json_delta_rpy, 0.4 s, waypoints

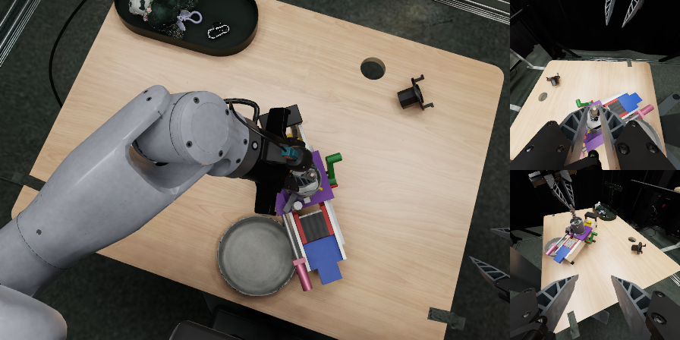R 302 -250 201, 31 70 -64, 92 -40 0, 51. L 319 21 208, 24 -60 -76, -97 -19 -16, 16. Camera 93 23 937, 27 9 -96, 33 -95 0

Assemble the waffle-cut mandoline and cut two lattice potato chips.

{"right": {"position": {"x": 4.4, "y": -3.4, "z": 6.3}, "rotation": {"roll": -1.6, "pitch": 0.0, "yaw": -1.4}, "grip": 0.25}, "left": {"position": {"x": -2.7, "y": 4.2, "z": 5.9}, "rotation": {"roll": 0.1, "pitch": 0.0, "yaw": -0.2}, "grip": 0.20}}
